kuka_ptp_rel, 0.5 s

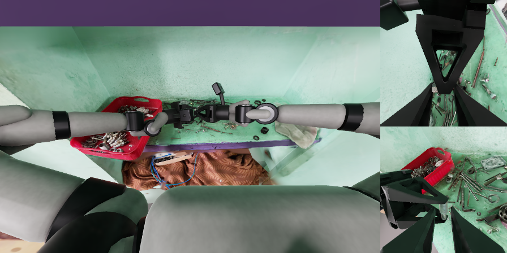R joints 58 135 83 -135 134 3 -2, 457 26 110, 43 83 -35, 70 -55 -45, 23. L joints 47 126 57 -138 39 -18 7, 460 40 109, 48 -85 -22, -60 -13 -79, 30. Torso joints 677. Base. Camera 66 64 434, 69 -1 -72, 0 -100 1

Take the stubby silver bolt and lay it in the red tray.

R: PTP_REL {A1 -3.47, A2 -7.80, A3 -1.36, A4 -1.09, A5 -2.51, A6 8.67, A7 -2.99}
R: GRIP(24.5)
L: PTP_REL {A1 0.01, A2 0.09, A3 0.02, A4 0.02, A5 -0.02, A6 0.00, A7 0.00}
L: GRIP(21.8)
SET_base({forward 0.0, left 0.0, turn_left 0.10})
